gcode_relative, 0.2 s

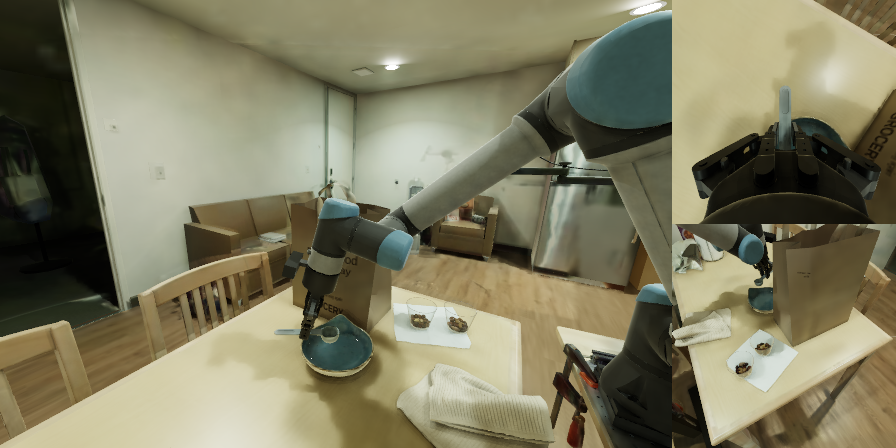R 629 255 113, 22 14 -97, 51 -86 -1, 20. Camera 286 660 485, 53 -81 -23, -84 -55 1

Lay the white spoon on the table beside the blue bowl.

G91 G1 X-0.3 Y0.3 Z-0.1 A0.0 B0.0 C0.0 S0.0
